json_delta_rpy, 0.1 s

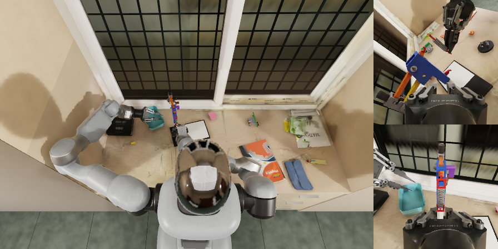R 474 107 238, 78 22 -59, 25 -97 -2, 16. L 528 203 240, 15 -85 -50, -76 23 -61, 22. Camera -151 26 1309, 50 2 -86, 0 -100 -2

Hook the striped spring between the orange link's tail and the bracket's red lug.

{"right": {"position": {"x": 0.9, "y": 1.7, "z": -1.9}, "rotation": {"roll": 0.3, "pitch": 0.3, "yaw": 0.0}, "grip": 0.00}, "left": {"position": {"x": 0.2, "y": -0.1, "z": 0.4}}}
